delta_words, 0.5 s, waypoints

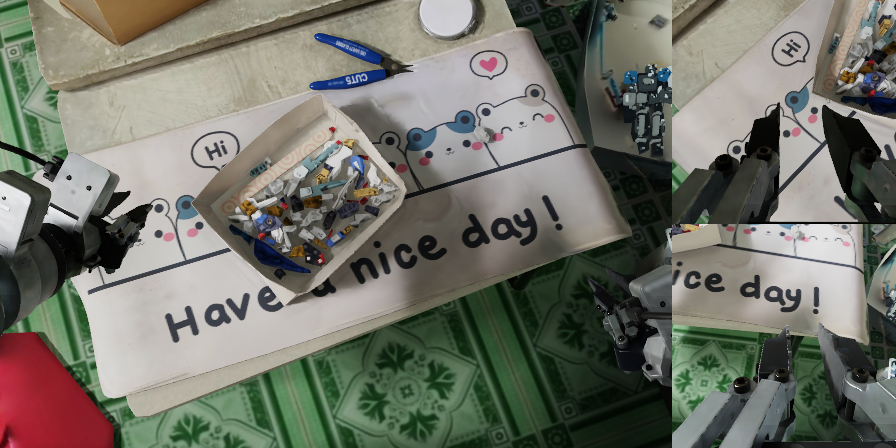R 263 827 202, -26 71 66, 90 -8 43, 18. L -205 833 284, 28 79 55, 88 2 -47, 26. Camera 980, 0 95 30, 100 0 0

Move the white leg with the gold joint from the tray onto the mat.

R left 100 down 18 away 30 tipnear 8 ccw 16 tipright 8 close 1 L right 177 down 61 away 72 tipnear 16 cw 12 tipleft 9 close 1
